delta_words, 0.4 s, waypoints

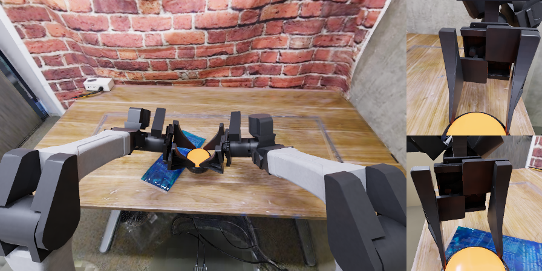R 5 494 373, -96 21 17, 18 3 98, 66. L -37 494 378, 98 18 1, 2 -3 -100, 66. Camera 616, 0 73 69, 100 0 0

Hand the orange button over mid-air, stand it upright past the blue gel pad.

R right 0 tipaway 0 close 42 L right 0 tipaway 0 close 40
